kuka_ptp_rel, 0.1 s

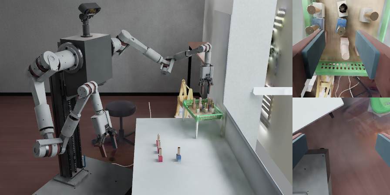R joints 124 -67 -83 -117 28 137 9, 448 -418 246, 24 -1 -97, -4 -100 0, 78. L joints -136 -57 119 -84 -48 112 30, 645 533 271, 1 0 -100, -80 -61 0, 37. Torso joints 601. Base. Camera 1095 -1410 943, -40 85 -34, 91 42 0

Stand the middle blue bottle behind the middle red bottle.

L: GRIP(38.2)
